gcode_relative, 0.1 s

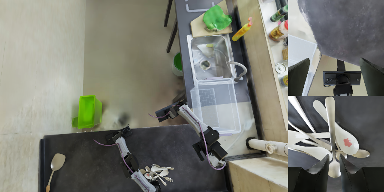R 411 -110 72, 12 -1 -99, -9 -100 0, 18. L 278 280 296, 47 0 -88, 3 -100 1, 87. Camera -5 -1 1348, -16 7 -99, 41 91 0

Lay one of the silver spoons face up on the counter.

T1 G91 G1 X-0.1 Y-0.1 Z-0.5 A0.0 B0.0 C0.0 S0.0
